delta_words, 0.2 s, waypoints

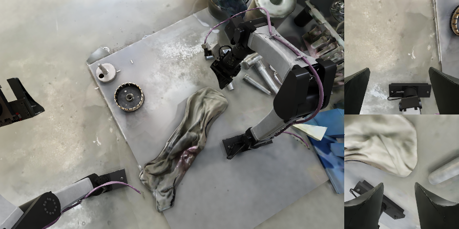R 218 685 264, -30 92 -25, 57 38 73, 45. L -423 475 95, -13 89 43, 96 0 29, 87. Camera 784, 0 98 18, 100 0 0

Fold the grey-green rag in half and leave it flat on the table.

R left 9 down 31 tipnear 1 ccw 5 tipleft 3 close 1
